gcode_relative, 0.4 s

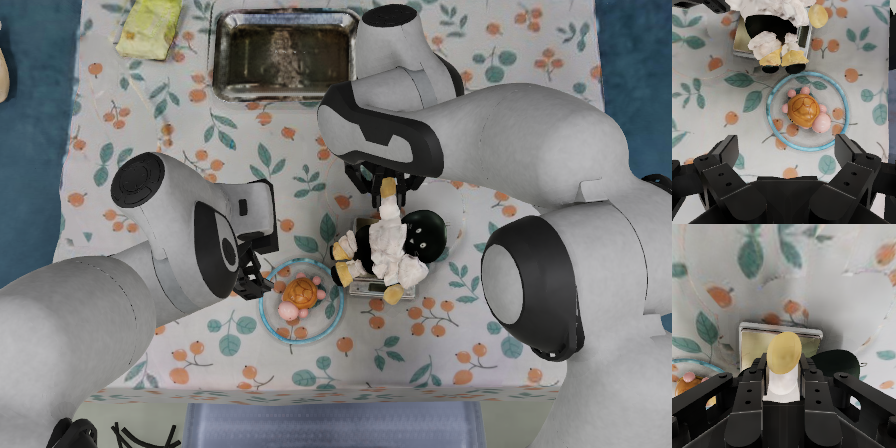R 473 -72 82, -39 -7 -92, 12 -99 2, 23. L 354 105 135, 5 -34 -94, -99 -16 0, 85. Camera -1 -19 1278, 34 2 -94, 6 -100 0

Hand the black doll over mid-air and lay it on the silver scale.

T1 G91 G1 X0.3 Y-0.3 Z-1.1 A0.1 B-0.1 C0.0 S5.2
T2 G91 G1 X0.0 Y0.0 Z0.0 A0.0 B0.0 C0.0 S85.0
